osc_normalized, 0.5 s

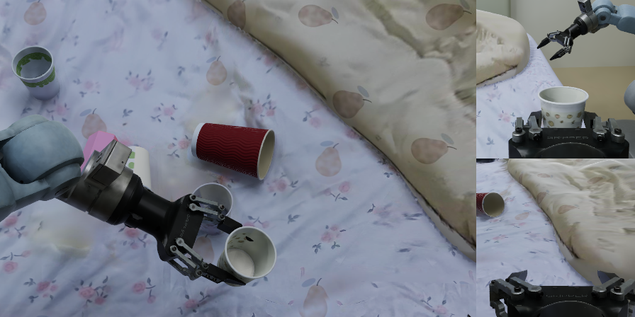R 309 -326 114, 80 22 -56, 29 -96 4, 104. L 348 31 164, -29 -85 -44, -96 26 14, 60. Camera 124 36 913, 45 1 -89, 2 -100 0

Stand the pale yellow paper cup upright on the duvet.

[0.000, 0.000, 0.000, 0.000, 0.000, 0.000, -1.00, -0.042, -0.196, -0.314, -0.302, -0.057, 0.005, -0.12]
